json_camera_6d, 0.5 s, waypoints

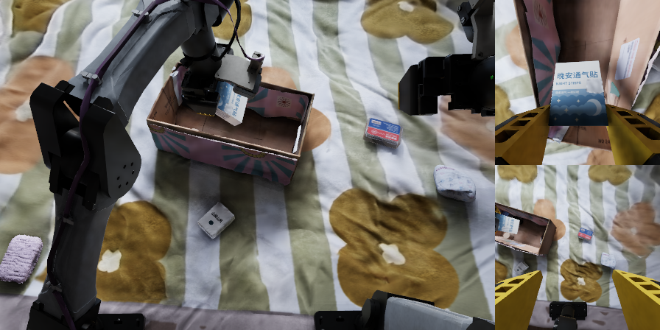R 269 -93 459, -2 -3 100, 100 -2 2, 93. L -62 -144 681, 13 38 92, -24 91 -34, 65. Camera 704, 3 -45 -89
{"right": {"position": [0.269, -0.093, 0.459], "rotation": [-0.019, -0.999, -0.033, 1.000, -0.020, 0.020], "gripper": 0.093}, "left": {"position": [-0.062, -0.144, 0.681], "rotation": [0.961, 0.180, -0.209, -0.244, 0.908, -0.341], "gripper": 0.065}}

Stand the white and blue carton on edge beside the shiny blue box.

{"right": {"position": [0.269, -0.093, 0.458], "rotation": [-0.020, -0.999, -0.034, 1.000, -0.020, 0.020], "gripper": 0.093}, "left": {"position": [-0.124, -0.162, 0.668], "rotation": [0.855, 0.381, 0.351, -0.294, 0.915, -0.277], "gripper": 0.062}}
